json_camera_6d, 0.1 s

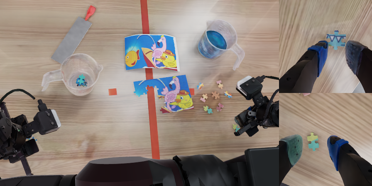R 269 64 889, -30 11 95, 81 -50 31, 26. L -254 112 781, 3 23 97, 43 88 -22, 19. Camera 853, 17 -32 -93
{"right": {"position": [0.269, 0.064, 0.889], "rotation": [-0.508, -0.860, -0.057, 0.809, -0.498, 0.312], "gripper": 0.026}, "left": {"position": [-0.254, 0.112, 0.781], "rotation": [0.902, -0.425, 0.072, 0.430, 0.875, -0.221], "gripper": 0.019}}

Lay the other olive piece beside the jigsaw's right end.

{"right": {"position": [0.272, 0.074, 0.886], "rotation": [-0.533, -0.845, -0.054, 0.794, -0.521, 0.315], "gripper": 0.027}, "left": {"position": [-0.254, 0.113, 0.781], "rotation": [0.902, -0.426, 0.072, 0.431, 0.875, -0.220], "gripper": 0.016}}
